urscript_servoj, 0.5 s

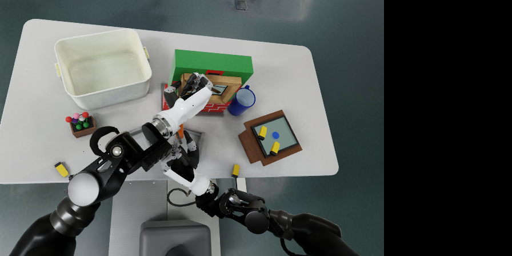R joints 29 5 14 70 96 30 -32, 367 91 205, 98 3 22, -1 100 -6, 17, tips -63 125 174, -72 165 192, -67 123 143, -86 121 132, -107 126 124. L joints -30 12 -62 -101 -137 7 -30, 494 83 224, 85 10 -51, 12 -99 0, 18, tips 31 116 191, 33 172 200, 40 128 150, 61 130 141, 82 136 135. Camera 195 170 748, 31 -19 -93, 0 -98 20
servoj([0.4981, 0.0862, 0.2477, 1.2149, 1.6824, 0.5319, -0.5569]) # right
rq_move(206) # right
set_thumb([-0.063, 0.125, 0.174]) # right
set_index([-0.072, 0.165, 0.192]) # right
set_middle([-0.067, 0.123, 0.143]) # right
set_ring([-0.086, 0.121, 0.132]) # right
set_little([-0.107, 0.126, 0.124]) # right
servoj([-0.5225, 0.2037, -1.0849, -1.7548, -2.3863, 0.1217, -0.5201]) # left
rq_move(205) # left
set_thumb([0.031, 0.116, 0.191]) # left
set_index([0.033, 0.172, 0.200]) # left
set_middle([0.040, 0.128, 0.150]) # left
set_ring([0.061, 0.130, 0.141]) # left
set_little([0.082, 0.136, 0.135]) # left

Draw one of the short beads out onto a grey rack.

servoj([0.5199, 0.1046, 0.2714, 1.1563, 1.7094, 0.5040, -0.5906]) # right
rq_move(255) # right
set_index([-0.072, 0.165, 0.191]) # right
servoj([-0.5220, 0.2044, -1.0854, -1.7553, -2.3877, 0.1229, -0.5200]) # left
rq_move(255) # left
